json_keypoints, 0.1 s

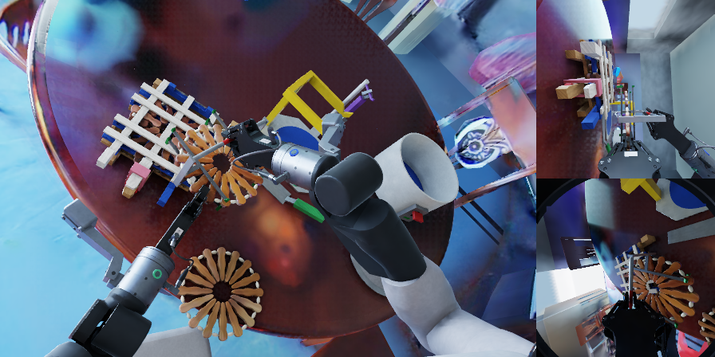R 466 -86 181, 67 27 -70, -61 -35 -71, 8. L 392 -50 112, 76 -65 1, 0 1 100, 6. Camera 136 197 697, 38 -51 -77, -22 -86 46
{"right": {"points": [386.4, -117.9, 264.6, 474.8, -80.7, 191.1, 457.8, -90.5, 171.1]}, "left": {"points": [300.7, 28.2, 111.2, 392.0, -49.6, 124.8, 392.0, -49.8, 99.0]}}

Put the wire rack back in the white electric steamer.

{"right": {"points": [386.2, -117.9, 264.3, 472.2, -82.1, 188.1, 460.1, -89.1, 173.8]}, "left": {"points": [306.6, 32.2, 108.9, 398.6, -44.8, 119.0, 398.3, -45.2, 99.0]}}
